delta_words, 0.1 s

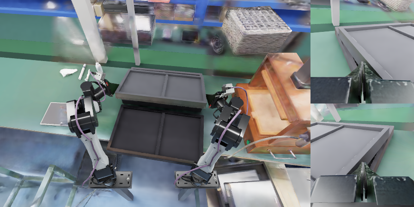R 283 807 600, -38 6 92, 90 27 35, 0. L -239 804 682, 62 5 79, 77 -26 -59, 0. Camera 945, -1 83 56, 100 2 0

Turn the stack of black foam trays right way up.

R left 7 down 27 near 2 tipnear 2 ccw 3 tipleft 2 L right 9 down 28 near 6 tipnear 3 cw 4 tipright 1
